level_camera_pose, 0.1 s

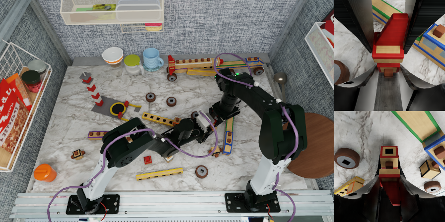R 194 779 437, 0 100 1, 50 1 -87, 32. L 177 831 428, 84 23 50, 51 0 -86, 32. Camera 859, -2 84 54, 100 2 0
R549695359500600501550501413032 L544708357584523550551500414032

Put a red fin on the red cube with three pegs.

R549696360500600503549502413000 L544708357583524550551500414000
